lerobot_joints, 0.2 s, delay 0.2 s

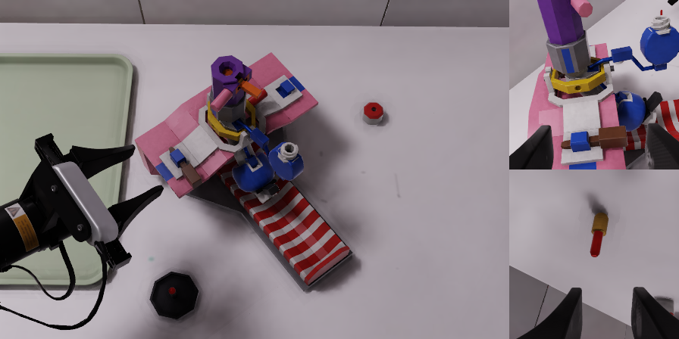R joints -29 124 -79 53 55 51, 442 -374 69, 43 55 -71, -87 47 -16, 27. L joints -1 81 -20 64 -54 -21, 283 138 197, 60 -74 -31, -80 -59 -15, 52. Camera -28 -8 864, 43 2 -90, 2 -100 -1
{"right_j1.pos": -28.9, "right_j2.pos": 124.3, "right_j3.pos": -79.3, "right_j4.pos": 53.2, "right_j5.pos": 55.2, "right_j6.pos": 50.8, "right_grip.pos": 27, "left_j1.pos": -1.3, "left_j2.pos": 81.5, "left_j3.pos": -19.6, "left_j4.pos": 64.0, "left_j5.pos": -53.6, "left_j6.pos": -21.4, "left_grip.pos": 52}

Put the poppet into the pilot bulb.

{"right_j1.pos": -31.7, "right_j2.pos": 127.6, "right_j3.pos": -81.4, "right_j4.pos": 54.6, "right_j5.pos": 55.8, "right_j6.pos": 61.7, "right_grip.pos": 28, "left_j1.pos": -1.3, "left_j2.pos": 81.5, "left_j3.pos": -19.6, "left_j4.pos": 64.0, "left_j5.pos": -53.6, "left_j6.pos": -21.4, "left_grip.pos": 52}
